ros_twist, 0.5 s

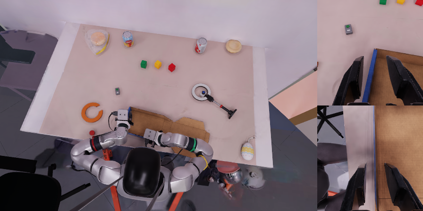R 197 18 40, 12 63 -77, 98 -17 1, 28. L 313 148 95, 86 5 -51, 6 -100 0, 35. Camera 2 -39 1057, 36 2 -93, 10 -99 2

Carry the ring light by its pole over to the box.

right_twist: {linear: {x: 0.030, y: -0.065, z: 0.080}, angular: {x: -0.17, y: -0.10, z: -0.12}}
right_gripper: {position: 0.028}
left_twist: {linear: {x: 0.000, y: 0.000, z: 0.000}, angular: {x: 0.00, y: 0.00, z: 0.00}}
left_gripper: {position: 0.035}
